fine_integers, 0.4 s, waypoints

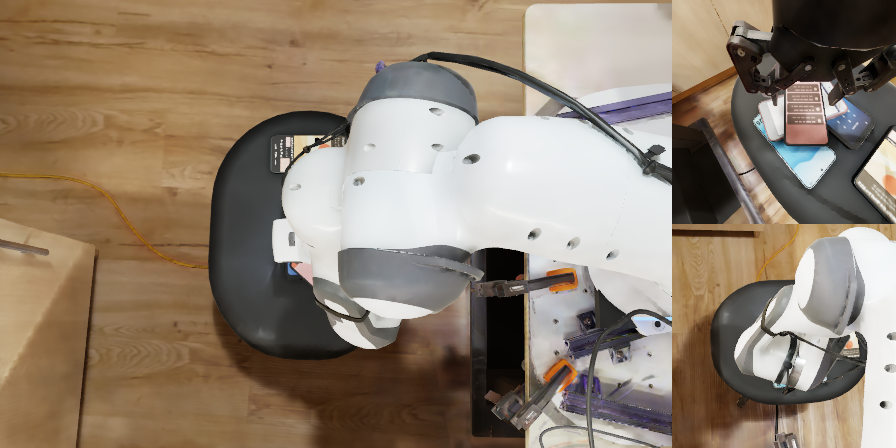R 396 -47 -429, 1 0 -100, 76 -66 0, 88. Camera 382 62 856, 0 -12 -99, -100 0 0
39620,-4686,-42873,-28565,-13027,-119,8832

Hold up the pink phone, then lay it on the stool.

39707,-5082,-43330,-28646,-12908,-42,8832
